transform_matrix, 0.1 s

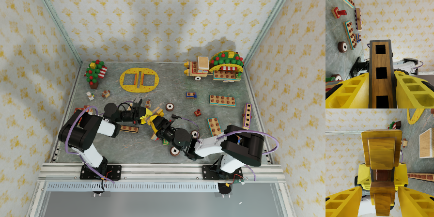R 203 44 182, 67 74 -1, -2 -1 -100, 49. L 235 57 177, 1 -100 4, 2 4 100, 31. Camera -165 3 954, 49 -1 -87, 0 -100 1
right matrix: 0.744 -0.015 0.668 0.203 -0.668 -0.005 0.744 0.044 -0.008 -1.000 -0.014 0.182; gripper: 0.049
left matrix: 1.000 0.021 0.011 0.235 0.010 0.039 -0.999 0.057 -0.021 0.999 0.038 0.177; gripper: 0.031

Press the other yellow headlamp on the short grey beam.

right matrix: 0.750 -0.023 0.662 0.179 -0.662 -0.024 0.749 0.017 -0.001 -0.999 -0.034 0.177
left matrix: 0.999 -0.014 0.042 0.246 0.042 -0.009 -0.999 0.067 0.014 1.000 -0.009 0.174; gripper: 0.000
